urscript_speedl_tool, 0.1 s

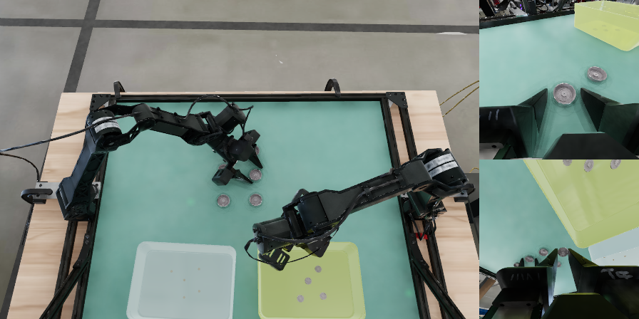R 88 898 217, -19 97 16, -54 3 -84, 16. L 28 1004 411, 69 58 -44, -53 -3 -85, 53. Camera 1017, -1 91 41, 100 1 0

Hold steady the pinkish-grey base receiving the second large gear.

speedl(in_tool([-0.224, -0.186, 0.159, -0.01, 0.04, -0.01]), a=5) # right
rq_move(219) # right
speedl(in_tool([0.000, 0.000, 0.000, 0.00, 0.00, 0.00]), a=5) # left
rq_move(82) # left
